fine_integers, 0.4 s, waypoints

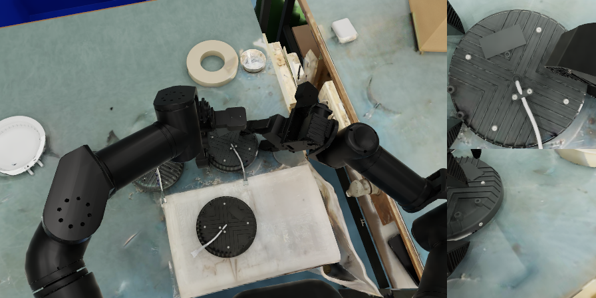R 500 -109 21, 34 47 -82, -47 -67 -58, 63. L 513 21 -11, -1 -11 -99, -99 16 -1, 94. Camera 155 54 889, 36 -9 -93, -23 -97 0
50032,-10855,2092,-24265,7654,-2530,6334,51267,2141,-1143,19863,-23311,1140,9440

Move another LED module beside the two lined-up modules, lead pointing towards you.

49735,-10374,1692,-24120,7484,-2462,6122,50980,1799,-1543,19649,-23328,1205,9440
